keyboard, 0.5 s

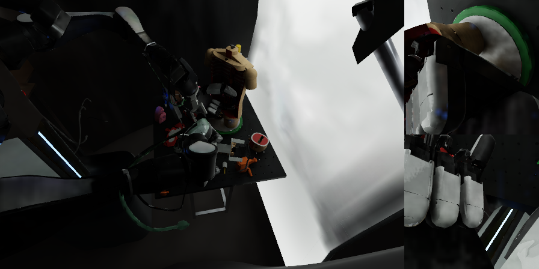R 20 515 341, -12 98 -14, 26 -11 -96, 53, tips 49 118 76, 54 42 81, 28 80 14, 41 79 -2, 54 79 -14. L 100 484 575, 94 -7 34, 3 99 12, 45, tips 38 -110 75, 38 -38 78, 23 -73 15, 37 -72 0, 52 -72 -12. Camera 630, -1 76 65, 100 2 0

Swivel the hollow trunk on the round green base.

R> a41 r5 w2 i6 q15 l7 z5 L> a37 r6 s13 k1 q1 l1 z7
